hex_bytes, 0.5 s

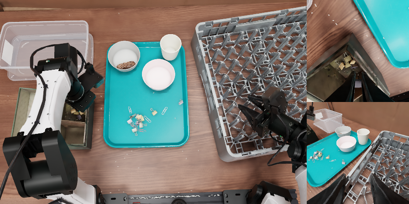R 260 702 219, -62 40 67, 74 1 67, 39. L -237 797 247, -2 100 -4, 83 0 -56, 11. Camera 906, -1 95 30, 100 1 0

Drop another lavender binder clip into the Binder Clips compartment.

80080080080080080092F7317268CE7EB7EB737ECF
